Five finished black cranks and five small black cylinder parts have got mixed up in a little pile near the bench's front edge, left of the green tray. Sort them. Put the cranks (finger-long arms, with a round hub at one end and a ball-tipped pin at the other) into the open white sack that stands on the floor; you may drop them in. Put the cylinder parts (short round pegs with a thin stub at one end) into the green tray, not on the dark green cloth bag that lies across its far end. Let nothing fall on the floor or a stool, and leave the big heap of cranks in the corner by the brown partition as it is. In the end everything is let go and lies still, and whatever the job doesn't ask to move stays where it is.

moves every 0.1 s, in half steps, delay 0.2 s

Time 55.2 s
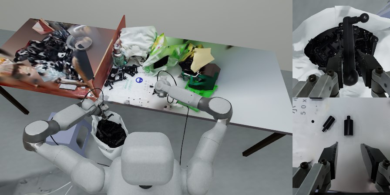C556 R532778441504590543599501490035e598687351 L429815406521596520574499432038e376698319

L503494506
L503494506
L502498504
hold
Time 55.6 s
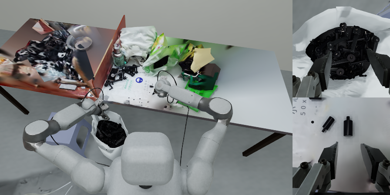C556 R532778441504590543599500490035e598687351 L429815407520596521573499432049e376698319

hold
hold
hold
hold
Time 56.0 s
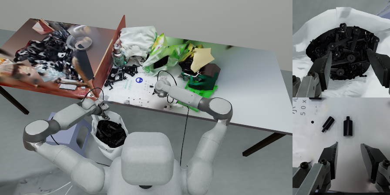C556 R532778441504590543599500490035e598689351 L430815407520596521573500432049e376698319

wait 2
R502520516
R505540530
R508558535500502498500
R510564535e484566518
R505560532e489568513
R500556522
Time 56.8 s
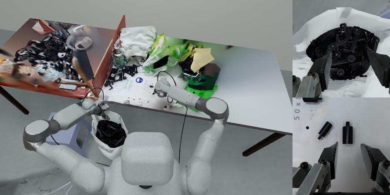C556 R533787448506590544599499490035e595694353 L430815407520596521573500432049e376698320

R498536518
R499526514
R501514510500502500492
R500508504500502500492
